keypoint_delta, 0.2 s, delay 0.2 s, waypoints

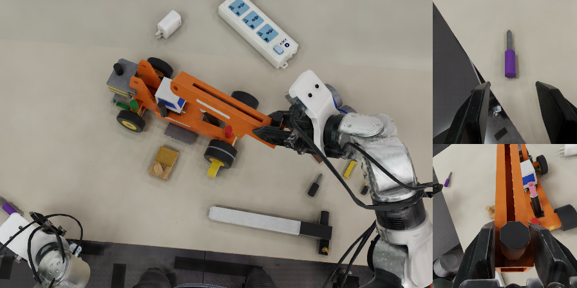R 72 718 268, -77 55 32, 54 29 79, 26. L -333 887 152, -64 56 53, 63 -1 77, 40. Camera 935, 0 95 32, 100 0 0

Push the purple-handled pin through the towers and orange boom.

R493499503510507514493495491 L500500500503500504497500496
